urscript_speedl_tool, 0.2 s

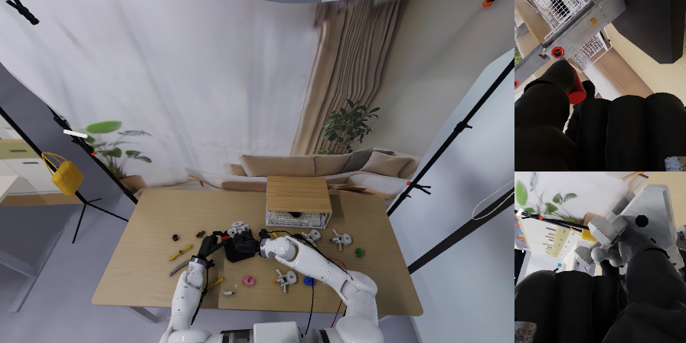R -68 1032 533, -29 50 82, 95 6 30, 16, tips 5 -132 205, 13 -150 194, -20 -127 106, -7 -125 94, 13 -116 90. L -159 1153 565, 95 -1 31, -31 1 95, 14, tips -11 141 204, 5 157 195, -19 130 105, -5 128 94, 12 123 87. Camera 1270, 1 74 67, 100 -1 0

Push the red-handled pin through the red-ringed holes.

speedl(in_tool([-0.017, 0.001, 0.011, 0.00, 0.00, 0.00]), a=5) # right
rq_move(255) # right
set_thumb([0.000, 0.000, 0.000]) # right
set_index([0.000, 0.000, 0.000]) # right
set_middle([0.000, 0.000, 0.000]) # right
set_ring([0.000, 0.000, 0.000]) # right
set_little([0.000, 0.000, 0.000]) # right
speedl(in_tool([0.000, 0.000, 0.000, 0.00, 0.00, 0.00]), a=5) # left
rq_move(248) # left
set_thumb([0.000, 0.000, 0.000]) # left
set_index([0.000, 0.000, 0.000]) # left
set_middle([0.000, 0.000, 0.000]) # left
set_ring([0.000, 0.000, 0.000]) # left
set_little([0.000, 0.000, 0.000]) # left
